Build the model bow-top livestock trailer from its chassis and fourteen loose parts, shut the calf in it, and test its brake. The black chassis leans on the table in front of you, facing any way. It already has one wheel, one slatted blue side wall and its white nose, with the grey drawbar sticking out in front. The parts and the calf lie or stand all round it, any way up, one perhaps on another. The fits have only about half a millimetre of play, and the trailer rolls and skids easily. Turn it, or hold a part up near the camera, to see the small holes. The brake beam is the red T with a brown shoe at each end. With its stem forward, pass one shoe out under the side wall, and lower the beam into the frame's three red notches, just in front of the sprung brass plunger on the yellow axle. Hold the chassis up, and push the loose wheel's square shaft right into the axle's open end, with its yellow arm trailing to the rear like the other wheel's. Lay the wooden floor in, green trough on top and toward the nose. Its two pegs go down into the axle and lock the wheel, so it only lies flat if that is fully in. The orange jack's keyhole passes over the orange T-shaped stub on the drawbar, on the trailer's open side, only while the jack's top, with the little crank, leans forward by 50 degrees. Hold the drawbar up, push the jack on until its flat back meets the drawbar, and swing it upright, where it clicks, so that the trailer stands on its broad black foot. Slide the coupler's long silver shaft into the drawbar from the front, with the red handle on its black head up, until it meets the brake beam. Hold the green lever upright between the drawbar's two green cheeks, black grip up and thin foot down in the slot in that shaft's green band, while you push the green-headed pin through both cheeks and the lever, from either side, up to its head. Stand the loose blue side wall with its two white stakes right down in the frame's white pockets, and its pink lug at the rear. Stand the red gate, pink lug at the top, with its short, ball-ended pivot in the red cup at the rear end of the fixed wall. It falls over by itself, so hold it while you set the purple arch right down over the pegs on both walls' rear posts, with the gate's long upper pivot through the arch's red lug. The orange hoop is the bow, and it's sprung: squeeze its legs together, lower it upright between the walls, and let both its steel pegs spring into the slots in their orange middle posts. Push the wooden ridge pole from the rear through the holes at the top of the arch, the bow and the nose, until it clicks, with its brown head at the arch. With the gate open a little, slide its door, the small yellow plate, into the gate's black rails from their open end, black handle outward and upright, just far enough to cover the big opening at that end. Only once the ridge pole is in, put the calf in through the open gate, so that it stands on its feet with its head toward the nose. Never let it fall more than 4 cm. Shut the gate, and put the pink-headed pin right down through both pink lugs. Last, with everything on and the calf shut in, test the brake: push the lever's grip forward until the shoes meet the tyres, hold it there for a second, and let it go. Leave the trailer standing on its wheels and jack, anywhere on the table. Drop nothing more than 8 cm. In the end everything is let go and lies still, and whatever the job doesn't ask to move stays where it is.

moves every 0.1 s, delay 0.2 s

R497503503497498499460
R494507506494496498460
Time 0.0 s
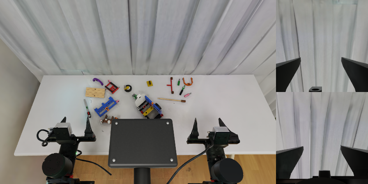C559 R568644304503499600400506503085 L443647309499506600400498499084

R488511511491493496460
R483512515491492495474
R476517521490490494487
R472521526489489494500
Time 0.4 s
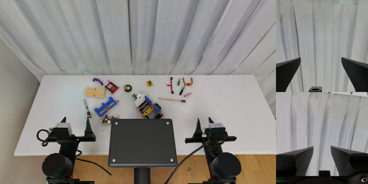C559 R565649307498510599400509497034 L443647309499506600400498499084

R467526532489488493500
R463529537490488493500
R461531540490487493500
R461531540491487494500
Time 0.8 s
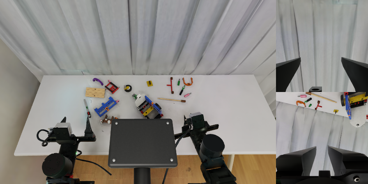C559 R553662317484531594403515479026 L443647309499506600400498499084

R460533539490487494500
R459536537488486493500
R465532531488486494500
R471531523487486494500
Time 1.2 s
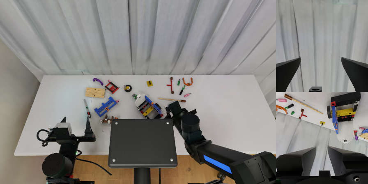C559 R538675332474547584410520461026 L443647309499506600400498499084

R478527515488488494500
R481523511489489495500
R487518506491491496500
R490514503492492496500
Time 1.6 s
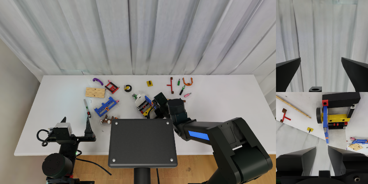C559 R528685342466561572419520445026 L443647309499506600400498499084

R494510500495495498500
R497507498497497499500
R498505498
R499504499
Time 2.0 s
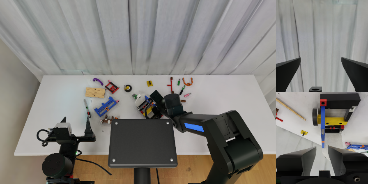C559 R525688344463567565424519437026 L443647309499506600400498499084

R498503499
R498504499
R499503499
hold
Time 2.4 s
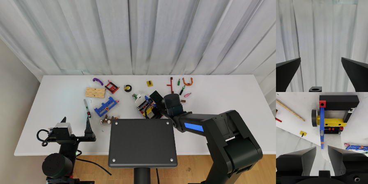C559 R524689344463568564425519437026 L443647309499506600400498499084

hold
hold
R498506503
R496512507
R497509505
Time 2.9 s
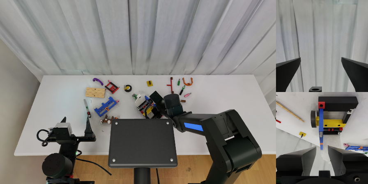C559 R524690344463568563425518436026 L443647309499506600400498499084

R497506505
R497506507
R497508506
R498505504
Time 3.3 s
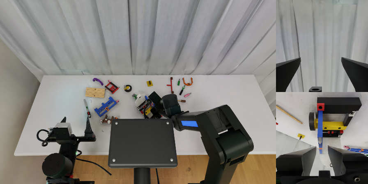C559 R523694345463568563426518436026 L443647309499506600400498499084

R498503505
R498503506
R499504505
R499504504
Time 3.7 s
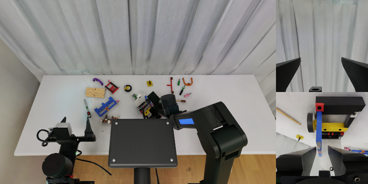C559 R522696347462568562426518435026 L443647309499506600400498499084

R499504505
R499502504500501500474
R500500502500501500474
R500500500500501500487
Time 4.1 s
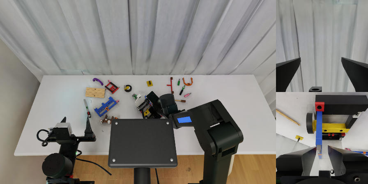C559 R521697348462568563426518436020 L443647309499506600400498499084

R499500499500500500492
R499500499500500500492
R499501499500500500492
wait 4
R499493499
R499487499
R500482499500495501492
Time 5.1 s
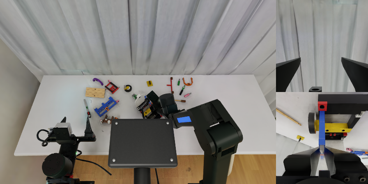C559 R521697349463568563425518437008 L443647309499506600400498499084

R501476502502491501492
R502473503503483502492
R502469506505478503492
R502471504506473504492
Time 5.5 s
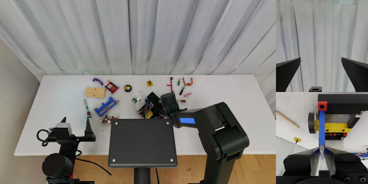C559 R523696345461573556431517430008 L443647309499506600400498499084

R503474499506470504492
R504479494505468505492
R504482492504468505492
R504486491503468505492
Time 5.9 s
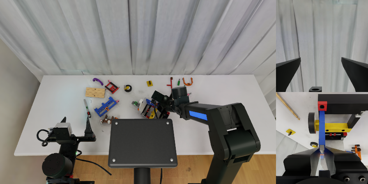C559 R526691344446573542454517413008 L443647309499506600400498499084

R504490489502468506492
R502494487502468507492
R501496486501468508492
R499496488500473508492
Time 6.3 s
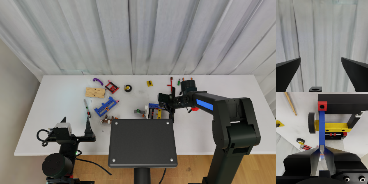C559 R530691342435573520489517402008 L443647309499506600400498499084

R497495490500478509492
R494495492499485510492
R493496494499491510492
R492495496498496509492
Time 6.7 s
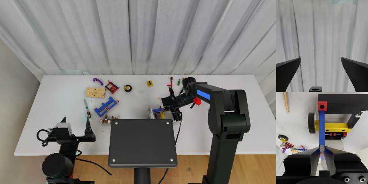C559 R533695340433574499521518404008 L443647309499506600400498499084

R493496498498499508492
R495495498498501507492
R496494498498501506492
R497493498499501505492
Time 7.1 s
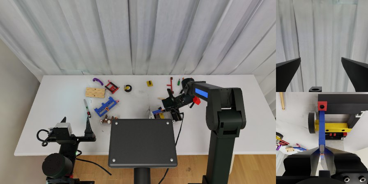C559 R532697340431572494526518405008 L443647309499506600400498499084

R497493498499501505492
R497493499499501505492
R497493499498500505492
R496494498498500505492
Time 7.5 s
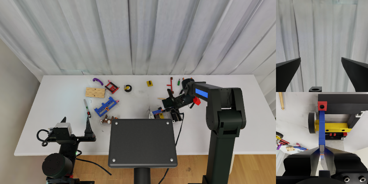C559 R532697339430571495526518405008 L443647309499506600400498499084

R496494498498501504492
R497494499499501504492
R497494500499501503492
R497495500
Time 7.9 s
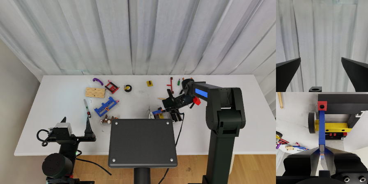C559 R532697339429570494526518405008 L443647309499506600400498499084

R499497500
R499498501
hold
hold
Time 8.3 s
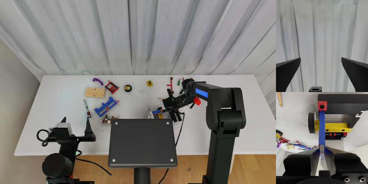C559 R531696339427569493525518405008 L443647309499506600400498499084

hold
R501501501
R501503502
R501505501
R501508501501500501492
R501507501
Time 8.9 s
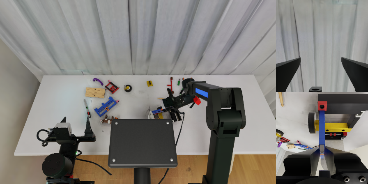C559 R531695339427568494525518405008 L443647309499506600400498499084

R501504501
R500503500
R500503499
R500503499
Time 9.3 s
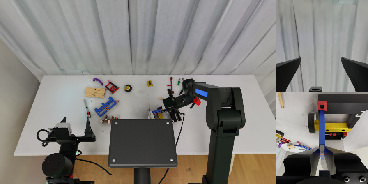C559 R531697340427568495525519405008 L443647309499506600400498499084

R500503499
hold
hold
hold
hold
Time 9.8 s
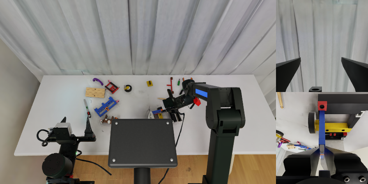C559 R531697340427568495525519405008 L443647309499506600400498499084

R500500500500500500514
R500501500500500500512
R502503500500499498509
R508509499499499493500
R508509499499499493500
R506508498499500495500
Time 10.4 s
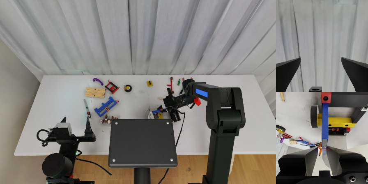C559 R530695340423564495523521405019 L443647309499506600400498499084

R503505499500500497500
R502503500
R506496501
R510491501
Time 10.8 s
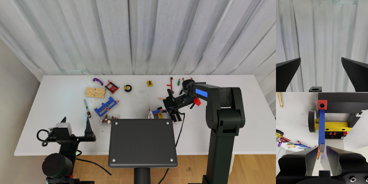C559 R531697340426567494525519405019 L443647309499506600400498499084

R515484501498502498500
R516479501497503497500
R512478504490510493511
R509480508484517488511
